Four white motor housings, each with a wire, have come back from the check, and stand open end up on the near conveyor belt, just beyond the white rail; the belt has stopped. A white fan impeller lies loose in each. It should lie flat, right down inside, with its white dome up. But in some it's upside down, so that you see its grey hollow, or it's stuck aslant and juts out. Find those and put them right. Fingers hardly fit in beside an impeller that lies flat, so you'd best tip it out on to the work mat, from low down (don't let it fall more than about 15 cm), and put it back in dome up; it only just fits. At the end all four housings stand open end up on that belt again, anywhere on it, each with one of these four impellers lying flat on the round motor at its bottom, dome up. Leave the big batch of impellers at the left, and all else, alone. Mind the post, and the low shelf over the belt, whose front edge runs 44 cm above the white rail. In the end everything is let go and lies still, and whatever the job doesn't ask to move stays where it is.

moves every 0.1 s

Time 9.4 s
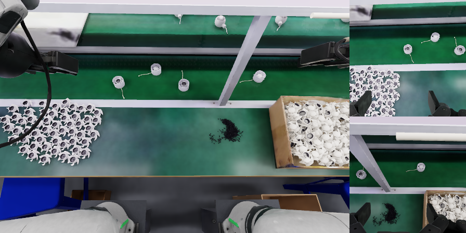C565 R583579319500586552600500498089e568536166 L434585317499588547600502498089e454535168

L500514504502507499500
L500529507504515498500
L500529508504515497500
L502536510505518496500
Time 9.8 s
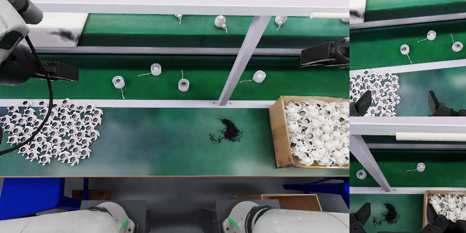C565 R583579319500586552600500498089e568536166 L433591318505587548599501488089e451534168

L504539512507521496500
L504531511506518497500
L504535511506519497500
L503537513506521497500
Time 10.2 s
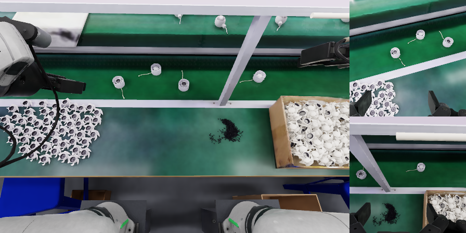C565 R583579319500586552600500498089e568536166 L434601320518584551595498469089e442532170

L502530511505518498500
L501535513505519497500
L500538514506520498500
L500531513505517498500
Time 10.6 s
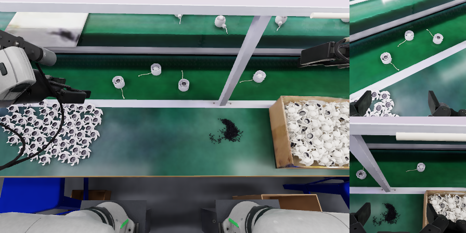C565 R583579319500586552600500498089e568536166 L434611323531580551588497452089e431529176

L500535516505516498500
L499537519506516498500
L498530519505514499500
L497532524505513498500
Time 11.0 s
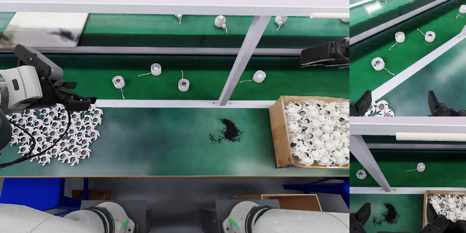C565 R583579319500586552600500498089e568536166 L435622326541576550579498439089e417526186

L495533529505512498500
L495530528504510498500
L495532531504509498500
L494532535504508498500
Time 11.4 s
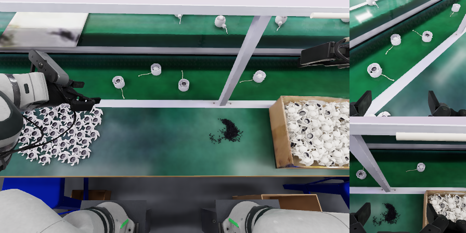C565 R583579319500586552600500498089e568536166 L435630332548573549573499432089e405526198

L494531535504507497500
L495531538504505497500
L495530541505504497500
L496530543505503496500
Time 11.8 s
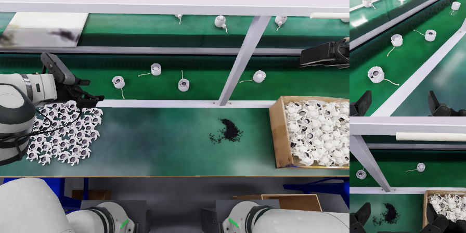C565 R583579319500586552600500498089e568536166 L434640341552570549568500427089e392530214

L498528546506502495495
L499527548506501493495
L500526549506500492500
L500519540505500493500
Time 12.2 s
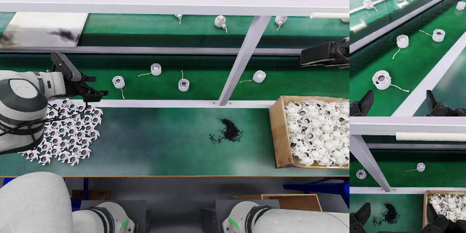C565 R583579319500586552600500498089e568536166 L433650353556566550567500426084e382539229

L500520540506499493500
L499522542506499493500
L499526545506499493500
L500521538505500494500
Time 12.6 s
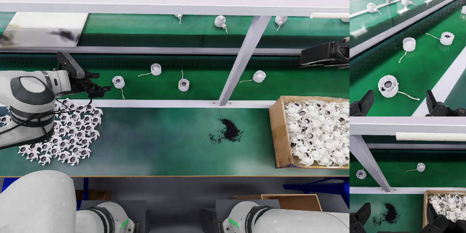C565 R583579319500586552600500498089e568536166 L433656362559562552567500426084e376549237

L502522537505500495500
L501521533505500496500
L500521531505499496500
L499518526504499497500
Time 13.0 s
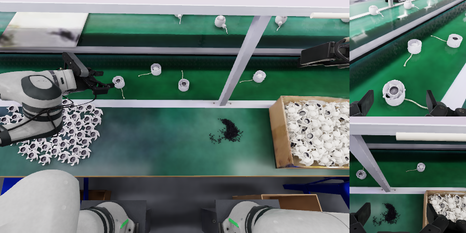C565 R583579319500586552600500498089e568536166 L434661370561558554567499426084e373558244

L500518521503500498500
L501517516
L501516513
L501514511
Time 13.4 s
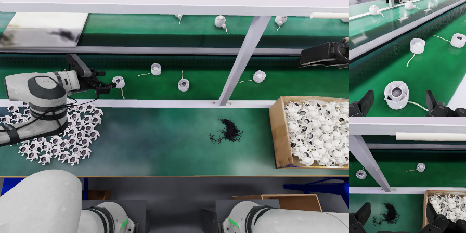C565 R583579319500586552600500498089e568536166 L434665373562557554567498426084e371564247

L501513510
L500511509
L500511508
L500512508
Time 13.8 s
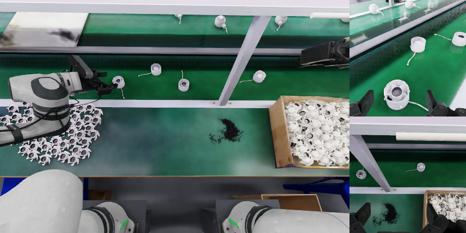C565 R583579319500586552600500498089e568536166 L435668374562556554567498426084e371566248

L500511508
L500509507
L500506507
L499504507
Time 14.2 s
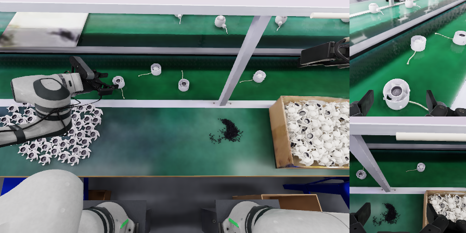C565 R583579319500586552600500498089e568536166 L435669374562556555567498426084e371568249

L499504506
L499504506
L499504505
L500503504
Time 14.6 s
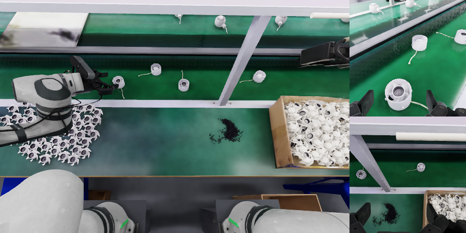C565 R583579319500586552600500498089e568536166 L435670375562556555567500426084e371569250

L500501502
hold
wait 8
L503507503
L506514507
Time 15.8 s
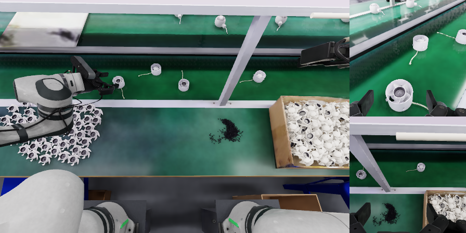C565 R583579319500586552600500498089e568536166 L435671376562556555567500426084e371570251

L508519510500500500495
L510522514501499500495
L510521515
L509518514
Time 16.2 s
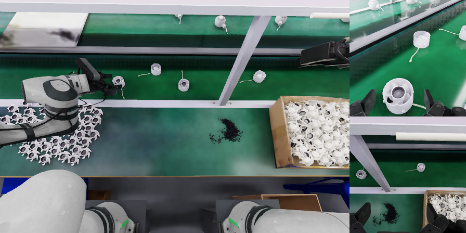C565 R583579319500586552600500498089e568536166 L437676378561557555567500426079e371573254

L506514511
L503510509
L501507506
L501505505
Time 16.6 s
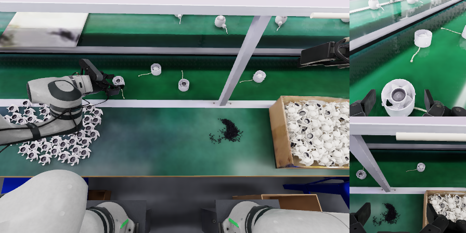C565 R583579319500586552600500498089e568536166 L438678380561556556568500426079e371576256

L501504504
L501503503
L501503503
L501503503
L501503503500501500460
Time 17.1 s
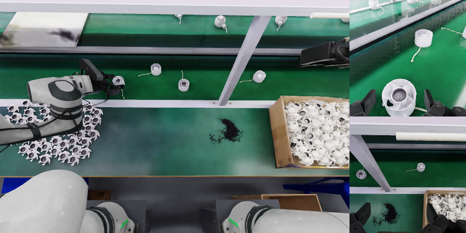C565 R583579319500586552600500498089e568536166 L438678380561556556567500426079e371577256

L501503502500500500460
L501502501500500499460
L501501500500500499460
L500500500500500500460
